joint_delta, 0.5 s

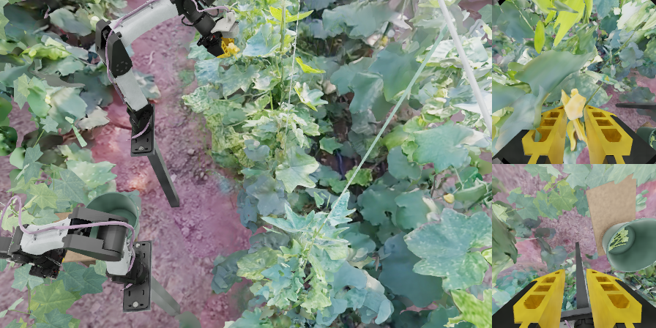R joints 172 79 46 -53 0 7, -224 -226 796, -7 1 -100, 26 97 -1, 29. L joints 33 87 92 -73 39 51, 326 348 1013, 59 -36 -72, -46 -88 6, 22. Camera 324 -575 2046, 2 45 -89, 100 -8 -2

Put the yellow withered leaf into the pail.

R500500500500500500501 L227530415588415422495
